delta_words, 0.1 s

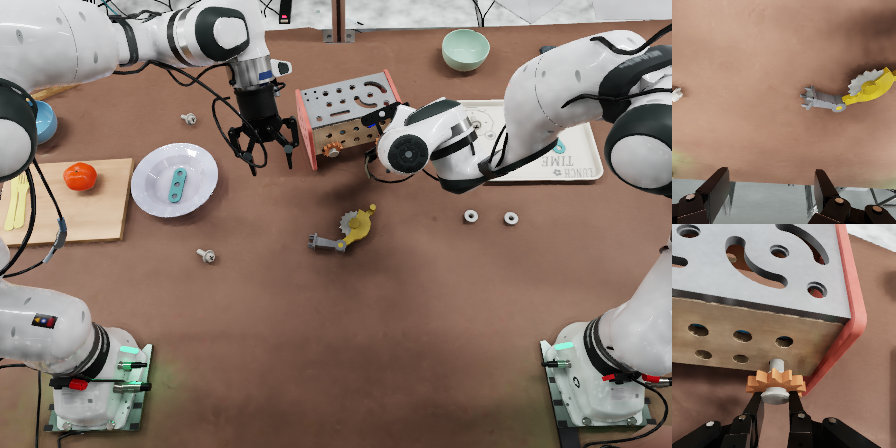R 110 956 688, -1 78 63, 92 -25 32, 24. L -152 829 538, 15 78 -61, 98 -4 18, 72. Camera 1049, -2 90 44, 100 2 0

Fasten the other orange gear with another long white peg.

R left 5 down 3 away 13 tipaway 0 close 24 L tipaway 0 close 1
